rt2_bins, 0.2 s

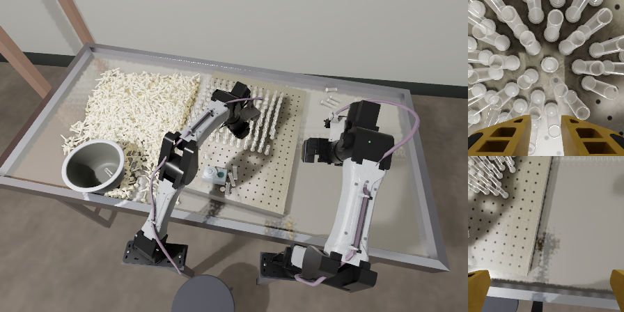R 272 -272 351, 45 0 -89, 1 -100 1, 94. L 475 -23 140, 22 -26 -94, -74 -67 1, 21. Camera -103 -25 958, 49 2 -87, 8 -100 2

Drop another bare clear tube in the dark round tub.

0 128 128 128 128 128 128 0 130 124 125 128 129 128 196
